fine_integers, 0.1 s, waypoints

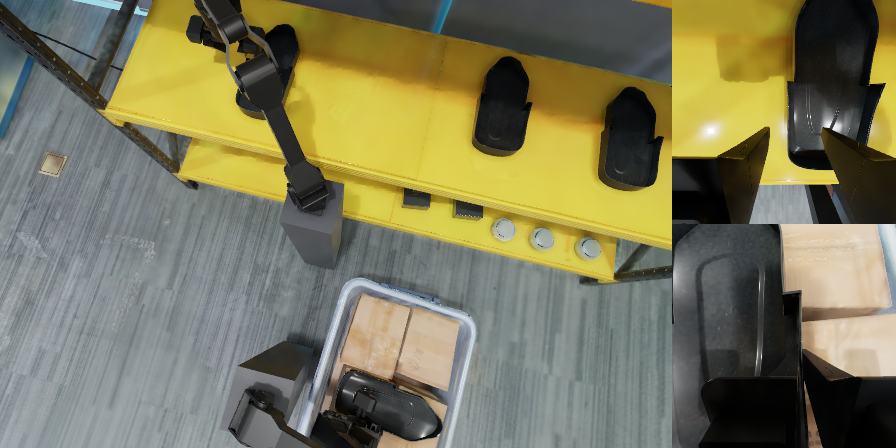R 286 -298 -196, 50 -10 -86, -17 -99 1, 2. L -294 580 140, 2 12 -99, 100 1 2, 48. Camera 127 -5 1003, -6 22 -97, 97 24 0
28624,-29782,-19611,29676,-2427,8095,160,-29387,58009,13970,-21618,-21830,-1533,4792

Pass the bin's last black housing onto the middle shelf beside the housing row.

28668,-29613,-15352,29830,-2344,7998,0,-29366,57960,13922,-21658,-21863,-1446,4896
